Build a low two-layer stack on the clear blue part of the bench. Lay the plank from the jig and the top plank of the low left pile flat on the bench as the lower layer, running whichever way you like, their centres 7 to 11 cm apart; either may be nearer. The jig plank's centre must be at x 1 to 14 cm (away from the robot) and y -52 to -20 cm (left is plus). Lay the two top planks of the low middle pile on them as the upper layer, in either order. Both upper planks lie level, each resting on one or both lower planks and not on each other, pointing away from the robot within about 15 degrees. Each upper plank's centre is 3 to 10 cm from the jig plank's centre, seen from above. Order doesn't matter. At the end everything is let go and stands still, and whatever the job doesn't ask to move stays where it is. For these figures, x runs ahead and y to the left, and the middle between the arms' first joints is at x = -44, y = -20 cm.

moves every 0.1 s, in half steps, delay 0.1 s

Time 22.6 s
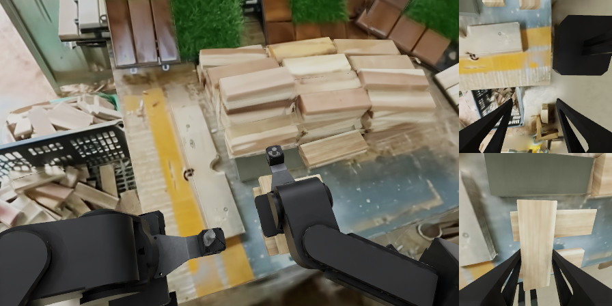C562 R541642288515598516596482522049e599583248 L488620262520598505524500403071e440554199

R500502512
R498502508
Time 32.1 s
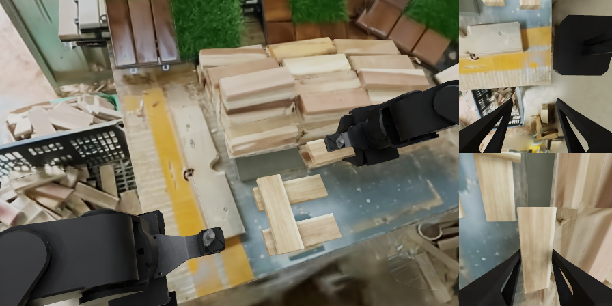C562 R572631323483596523479474594048e622544265 L488620262520598505524500403071e440554199

R480526451493534504490
R480528447492534503490
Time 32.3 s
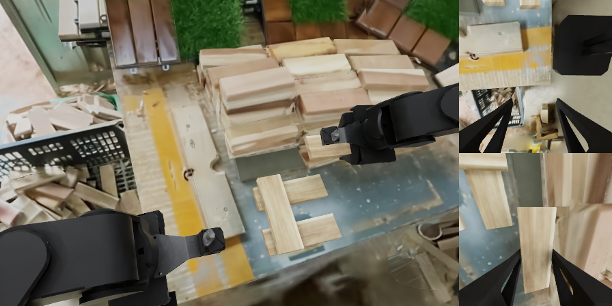C562 R571632321487596525492473596048e625547264 L488620262520598505524500403071e440554199

R477522450493534504490
R477516453494534506490
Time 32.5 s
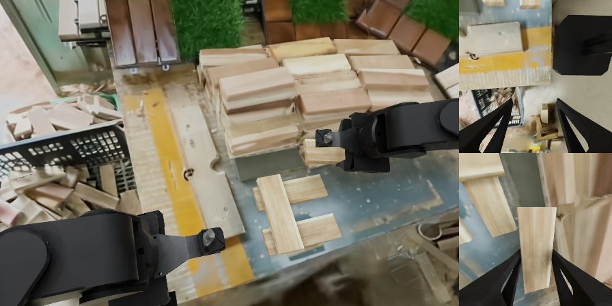C562 R570632319490596527506473596048e628550263 L488620262520598505524500403071e440554199

R481518453493534504490
R481520453493534504490
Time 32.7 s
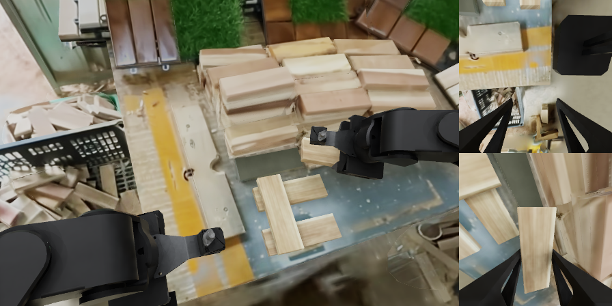C562 R568632316494595529523473593048e629553262 L488620262520598505524500403071e440554199

R478522452493534504490e510552482
R477520450493534504490e504552481
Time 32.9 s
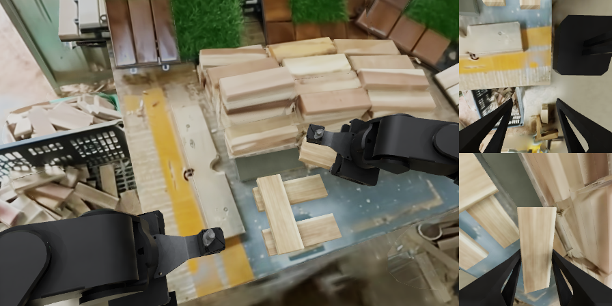C562 R568632314497596529533473591048e630556261 L488620262520598505524500403071e440554199

R476522451494534506490
R471518452495532503490
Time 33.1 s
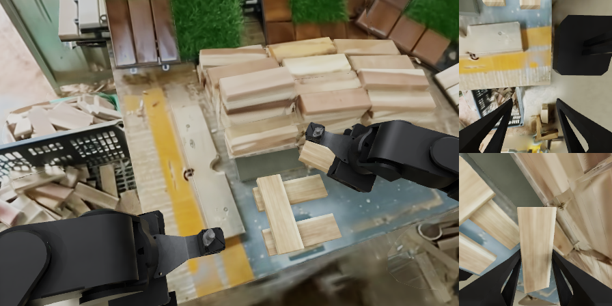C562 R569633312502595530550473583048e631560259 L488620262520598505524500403071e440554199

R471516455495532503490
R461518451494530506490
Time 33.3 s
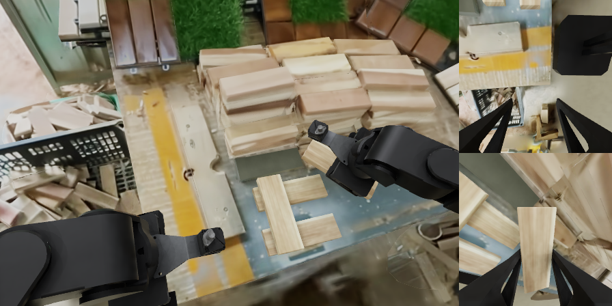C562 R569633310505595530559473576048e631562259 L488620262520598505524500403071e440554199

R456520447494530506490
R463520450495532503490
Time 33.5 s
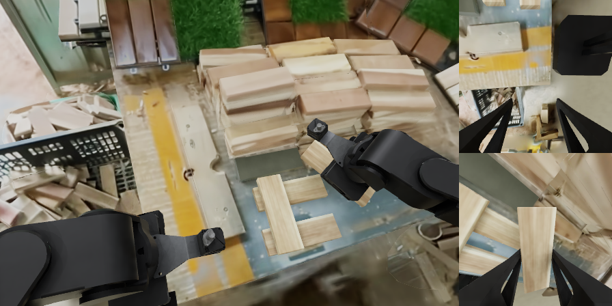C562 R567633308508595529569474568048e629565258 L488620262520598505524500403071e440554199

R464520452495532503490
R464520452495532503490
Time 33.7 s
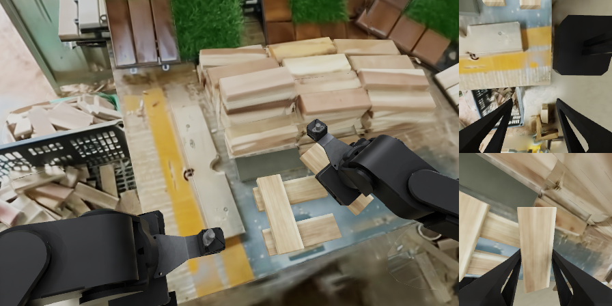C562 R566633305512595527578474558048e626567257 L488620262520598505524500403071e440554199

R464522452495532503490e456516498
R465522454497532502490e453510502
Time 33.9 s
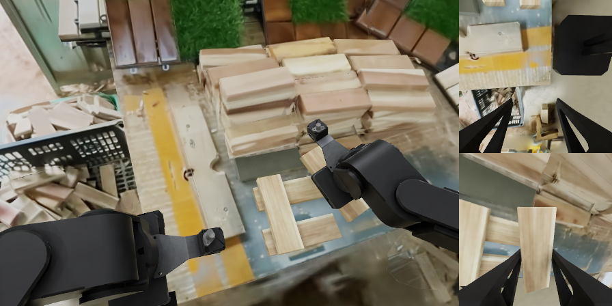C562 R564634303514596526586475545048e623569257 L488620262520598505524500403071e440554199

R471524455494530499490
R467518464497530502490
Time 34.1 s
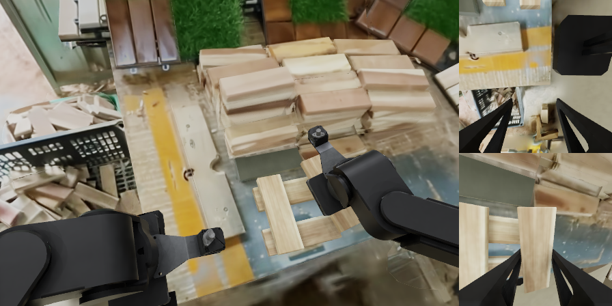C562 R562635299518596523591475532048e618570257 L488620262520598505524500403071e440554199

R474528471497526502490
R483538478496520501490e462508496
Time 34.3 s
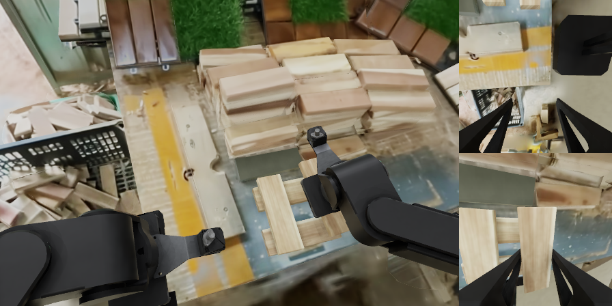C562 R560635298518596523594476526048e616570257 L488620262520598505524500403071e440554199

R495548477494512499490e470506498
R498542482494502494490
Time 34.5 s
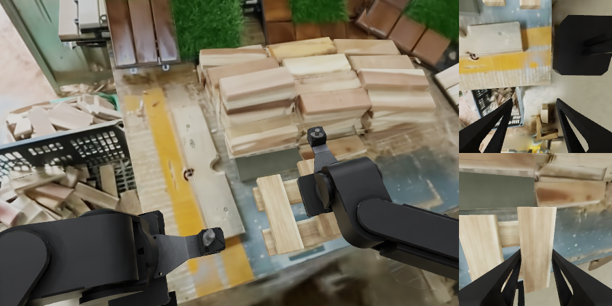C562 R561640296520596520595476521048e613571257 L488620262520598505524500403071e440554199

R493524490
R491520487
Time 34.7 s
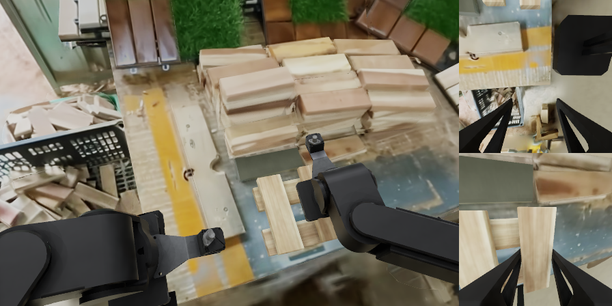C562 R561641297521596521595475521048e613571257 L488620262520598505524500403071e440554199

R489516483
R490514485e488498500
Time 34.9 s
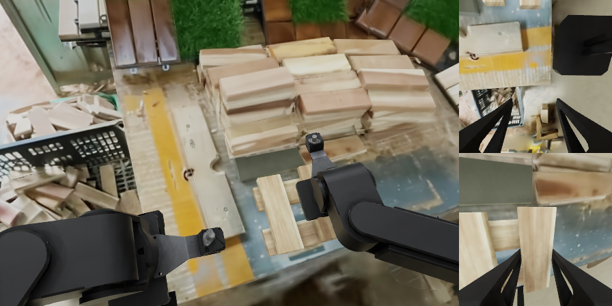C562 R561641297521596521595475521048e613571257 L488620262520598505524500403071e440554199

R489512483496500501515e488494503
R491506489497498499515
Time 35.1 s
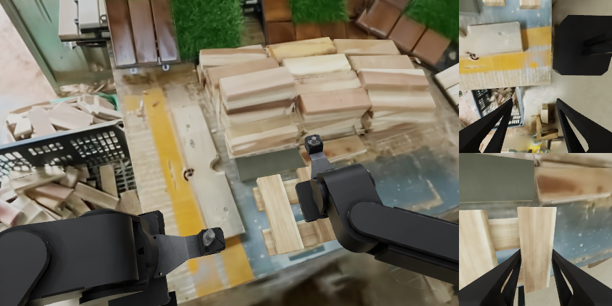C562 R561642296520596520595475521050e612570257 L488620262520598505524500403071e440554199

R490488495498500501512
R489472502
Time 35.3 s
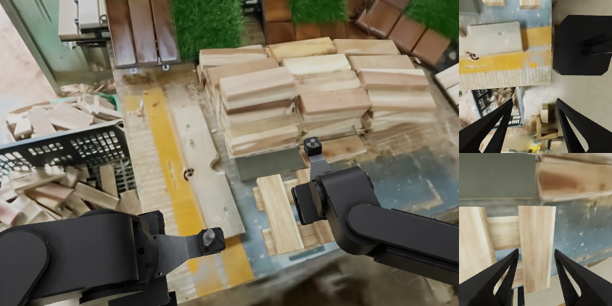C562 R561642296521596519595475520061e612570257 L488620262520598505524500403071e440554199

R492450498
R497438492e512440526
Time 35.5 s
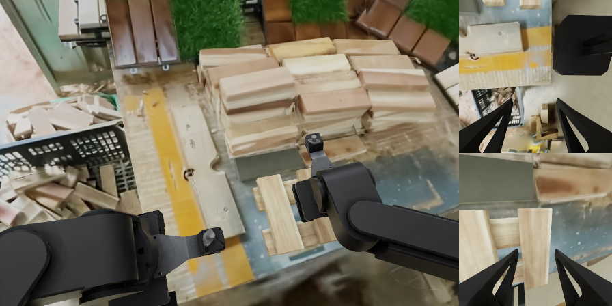C562 R559637296521596519595476520061e612567259 L488620262520598505524500403071e440554199

R502436482e519434526
R521434484
